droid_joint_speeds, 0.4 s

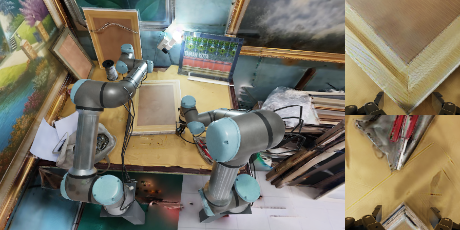R joints 105 -78 128 -141 -90 -33, 395 -56 20, 1 1 -100, -75 67 0, 78. L joints 81 -37 58 -110 -91 -57, 815 296 24, -1 -1 -100, -74 67 0, 78. Camera -198 49 1053, 57 -3 -82, -2 -100 2

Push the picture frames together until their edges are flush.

[0.02, -0.41, -0.15, 0.55, 0.00, 0.02, 0.11, 0.00, -0.23, -0.04, 0.27, 0.00, 0.00, 0.11]
